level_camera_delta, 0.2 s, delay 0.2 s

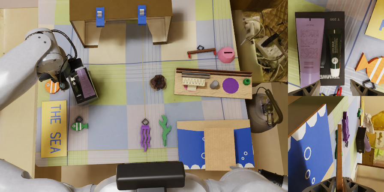R 307 1030 -27, -88 30 37, -29 -95 8, 5. L -263 956 280, 0 100 0, -93 1 -37, 26. Camera 1116, 0 98 22, 100 0 0

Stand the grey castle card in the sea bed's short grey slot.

R496491488496497501495 L500500500500500500499
